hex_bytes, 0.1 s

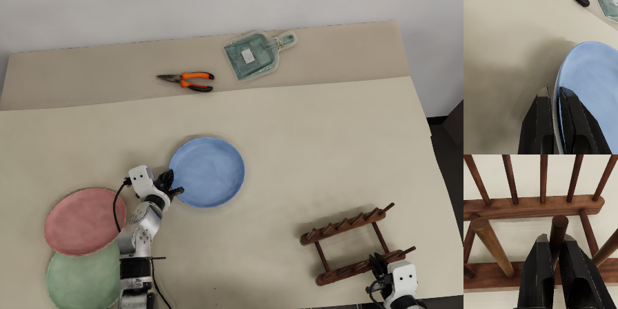R 308 928 168, -24 43 87, 97 4 25, 7. L -157 968 384, 19 50 84, 85 -52 12, 5. Camera 1015, 0 91 41, 100 0 0

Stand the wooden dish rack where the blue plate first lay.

78E8268157F27F1801FFF7D17D8820800800800FFF
